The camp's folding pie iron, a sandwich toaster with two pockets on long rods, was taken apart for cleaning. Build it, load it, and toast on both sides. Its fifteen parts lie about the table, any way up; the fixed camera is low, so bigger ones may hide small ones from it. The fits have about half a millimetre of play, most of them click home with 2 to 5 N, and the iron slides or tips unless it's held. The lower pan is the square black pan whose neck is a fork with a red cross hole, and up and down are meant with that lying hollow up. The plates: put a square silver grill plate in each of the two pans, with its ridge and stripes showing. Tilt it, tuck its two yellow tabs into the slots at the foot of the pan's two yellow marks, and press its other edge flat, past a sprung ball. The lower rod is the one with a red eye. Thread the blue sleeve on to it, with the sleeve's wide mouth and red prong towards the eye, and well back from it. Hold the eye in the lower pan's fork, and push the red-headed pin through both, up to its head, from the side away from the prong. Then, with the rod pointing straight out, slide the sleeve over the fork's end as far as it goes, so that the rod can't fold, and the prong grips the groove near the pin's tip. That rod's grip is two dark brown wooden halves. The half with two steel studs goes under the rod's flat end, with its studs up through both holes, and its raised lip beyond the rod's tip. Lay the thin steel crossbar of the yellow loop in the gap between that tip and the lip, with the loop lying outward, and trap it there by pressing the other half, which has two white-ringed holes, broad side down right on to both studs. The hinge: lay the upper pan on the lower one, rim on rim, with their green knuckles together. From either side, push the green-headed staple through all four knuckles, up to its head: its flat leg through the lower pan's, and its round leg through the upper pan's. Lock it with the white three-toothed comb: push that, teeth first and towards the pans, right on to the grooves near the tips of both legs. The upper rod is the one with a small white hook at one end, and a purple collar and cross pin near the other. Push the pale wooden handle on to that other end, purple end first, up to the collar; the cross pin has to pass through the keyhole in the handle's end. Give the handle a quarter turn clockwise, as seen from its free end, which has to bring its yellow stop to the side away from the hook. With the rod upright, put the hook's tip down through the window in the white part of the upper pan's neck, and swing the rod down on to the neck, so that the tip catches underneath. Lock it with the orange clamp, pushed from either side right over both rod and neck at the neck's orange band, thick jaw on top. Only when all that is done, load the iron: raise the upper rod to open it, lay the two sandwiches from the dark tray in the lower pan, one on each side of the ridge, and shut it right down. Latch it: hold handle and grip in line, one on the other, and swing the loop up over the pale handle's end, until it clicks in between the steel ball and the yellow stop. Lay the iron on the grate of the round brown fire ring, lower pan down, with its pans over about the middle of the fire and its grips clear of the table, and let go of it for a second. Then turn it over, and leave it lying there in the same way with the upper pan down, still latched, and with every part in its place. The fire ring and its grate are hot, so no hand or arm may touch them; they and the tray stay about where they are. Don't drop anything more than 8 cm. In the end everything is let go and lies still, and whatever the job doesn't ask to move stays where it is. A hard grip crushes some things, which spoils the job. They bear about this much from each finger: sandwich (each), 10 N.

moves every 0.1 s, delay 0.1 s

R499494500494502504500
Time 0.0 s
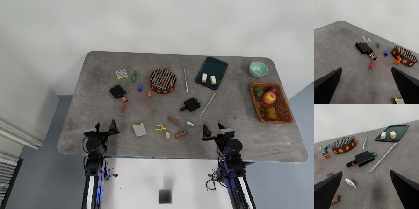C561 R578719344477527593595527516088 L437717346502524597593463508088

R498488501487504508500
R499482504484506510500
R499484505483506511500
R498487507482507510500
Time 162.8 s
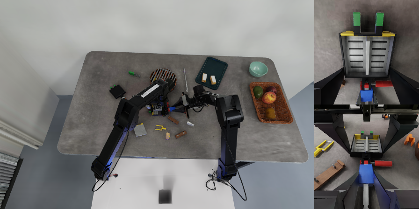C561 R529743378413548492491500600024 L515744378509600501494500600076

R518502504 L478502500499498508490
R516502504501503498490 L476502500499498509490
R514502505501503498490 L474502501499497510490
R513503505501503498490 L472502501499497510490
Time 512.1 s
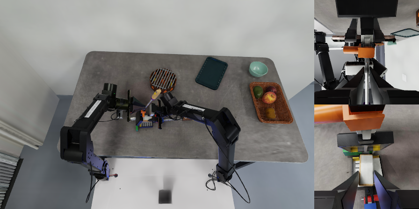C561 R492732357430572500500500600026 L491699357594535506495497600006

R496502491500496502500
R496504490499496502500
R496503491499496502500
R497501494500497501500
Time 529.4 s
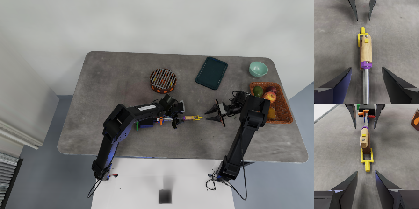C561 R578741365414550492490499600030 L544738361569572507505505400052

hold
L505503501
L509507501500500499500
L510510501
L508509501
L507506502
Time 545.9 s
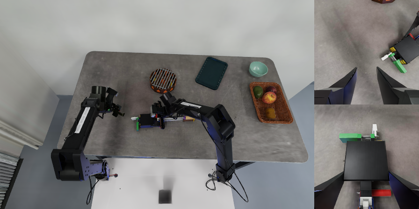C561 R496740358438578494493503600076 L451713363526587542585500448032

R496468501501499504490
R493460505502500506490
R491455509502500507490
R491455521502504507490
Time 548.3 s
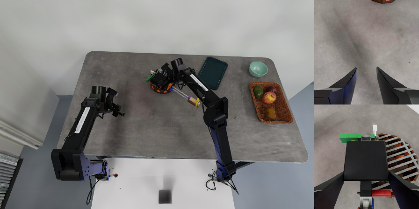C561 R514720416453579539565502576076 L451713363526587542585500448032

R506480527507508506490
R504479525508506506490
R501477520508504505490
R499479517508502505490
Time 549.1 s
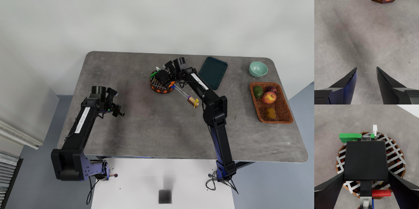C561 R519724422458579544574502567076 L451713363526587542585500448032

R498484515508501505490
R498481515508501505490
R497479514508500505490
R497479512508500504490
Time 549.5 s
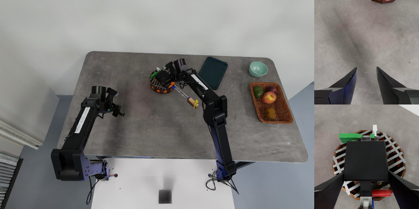C561 R520725423458578545575502566076 L451713363526587542585500448032

R496479512508500504490
R496478512508499504490
R496476512508499504490
R496477511507499504490
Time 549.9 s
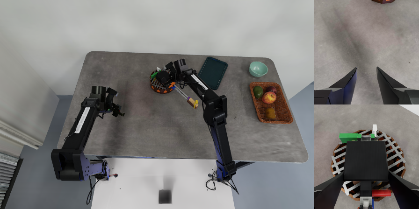C561 R520726424458578546575502566076 L451713363526587542585500448032

R496479510507500504490
R497485506505499503490
R498491502
R499495500
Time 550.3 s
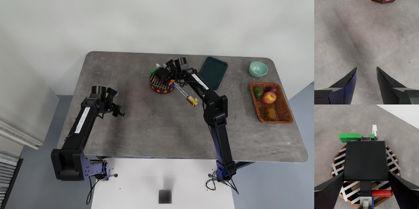C561 R519722426455574550575501566076 L451713363526587542585500448032

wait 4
R500504500
R500508500
R499511501
R500511501499500501490
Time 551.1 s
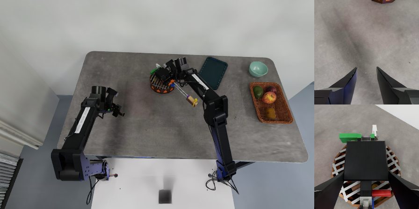C561 R519722426455574550575501566076 L451713363526587542585500448032

R499509501
R499510501
R500513500
R499513500
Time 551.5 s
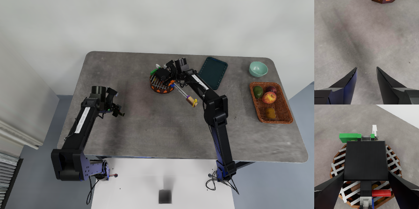C561 R519723427454573550575501567076 L451713363526587542585500448032

R499513500
R499511500
R499509500
R500508500
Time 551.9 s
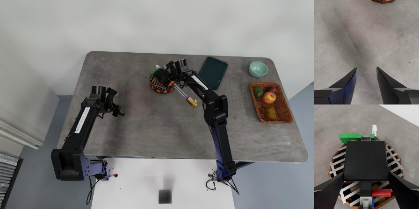C561 R519725426454573550575501567076 L451713363526587542585500448032

R500508500
R500508500
R499508500
R499506500
R500504499
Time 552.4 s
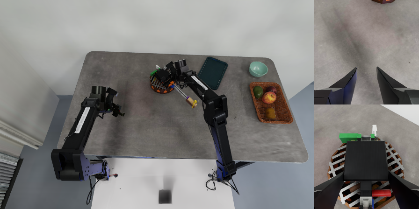C561 R519726427454573550575501567076 L451713363526587542585500448032

R500503499
R500503499
hold
hold
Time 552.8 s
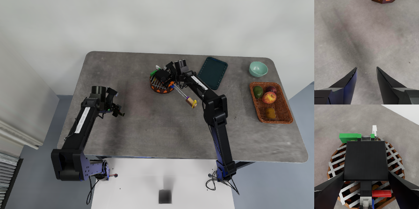C561 R519726427454573550575501566076 L451713363526587542585500448032

hold
R500501500500500500514
R500500500
R500500500500500500511
R504508496497501498500
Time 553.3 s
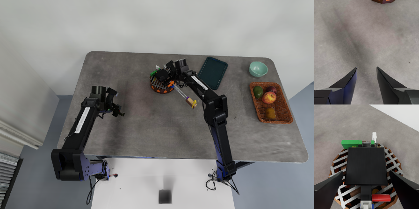C561 R517723428451570553574501567086 L451713363526587542585500448032

R506516493494501496500
R506517493494502496500
R507517493494502496500
R510510491495501496500
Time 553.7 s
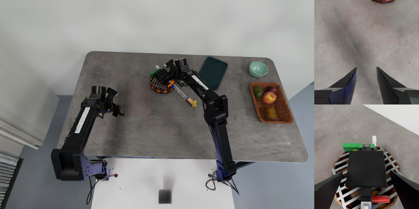C561 R517722428451570552574501567087 L451713363526587542585500448032

R511500488497501497500
R512490487
R512482490
R509489495
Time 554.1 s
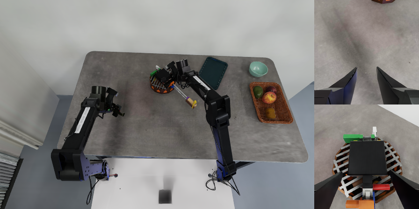C561 R521722424453573550575502566087 L451713363526587542585500448032

R505498498
R502502498
R501502498
R501502498
R501501499
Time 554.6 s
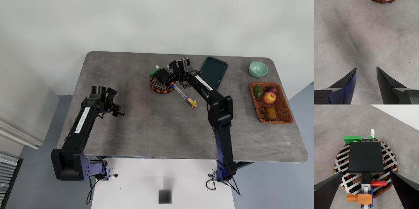C561 R522720423454572551575502566087 L451713363526587542585500448032

hold
hold
hold
hold
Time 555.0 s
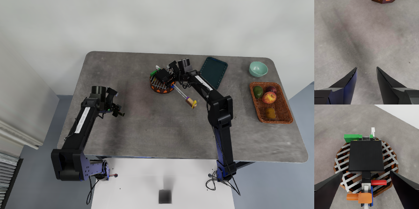C561 R522720423454573551575502566087 L451713363526587542585500448032

hold
hold
hold
hold
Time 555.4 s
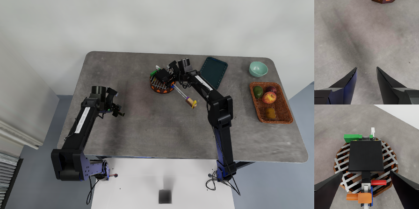C561 R522720423454573551575501566087 L451713363526587542585500448032

hold
hold
hold
hold
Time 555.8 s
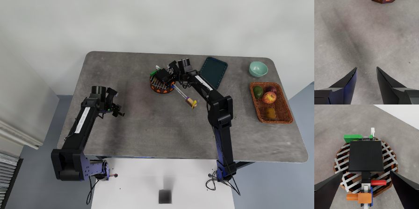C561 R522720423454573551575501566087 L451713363526587542585500448032

hold
hold
R498506503
R496510505499499501500
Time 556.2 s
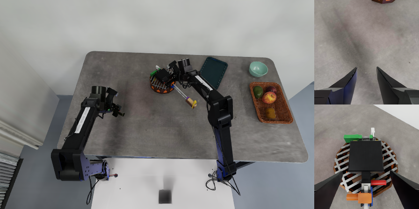C561 R522720423454573551575501566087 L451713363526587542585500448032

R496511505
R495511504
R495509504
R495509504
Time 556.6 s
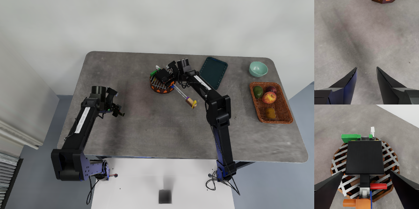C561 R521723425454573550575502566087 L451713363526587542585500448032

R494509503
R495506502
R494506502
R494506503
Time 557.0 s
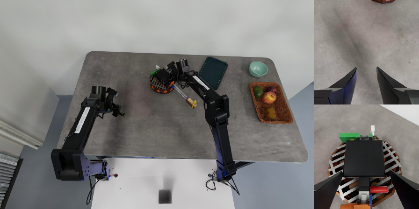C561 R520725426454573550575502566087 L451713363526587542585500448032

R494506503
R496505501500500501460
R497503500500500501460
R499503500500500500460
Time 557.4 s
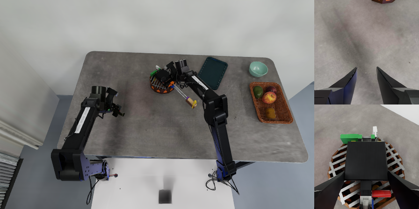C561 R519726427452573550574503567076 L451713363526587542585500448032

R499503500500500500460
R499503500500500500460
R499502500
R499502500
R499502500
R500502500
hold
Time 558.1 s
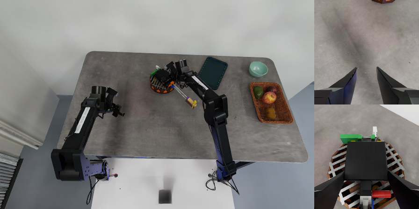C561 R519726427452572550574502567076 L451713363526587542585500448032

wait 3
R500497500
R500493500
R500486499
R500480499
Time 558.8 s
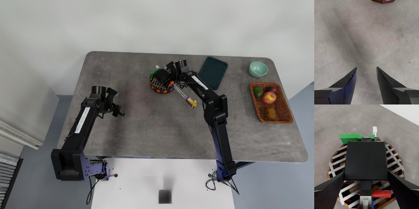C561 R519726427453573550574502567076 L451713363526587542585500448032

R501474499 L507496514503495496540
R500468501 L514493527506490492540
R498469503503500503490 L512494525506491493540
R496462506504500504490 L513491526507490491523
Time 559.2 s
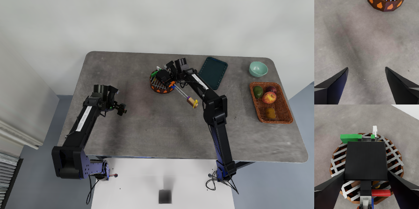C561 R520725425456577546575503566076 L454712368528584547588497453070

R495451509506500506490 L517489529508488489511
R494453508507500506490 L514492523506491491500
R492455510508502510490 L515490523506491490500
R491456510507505513490 L518489525506490487500
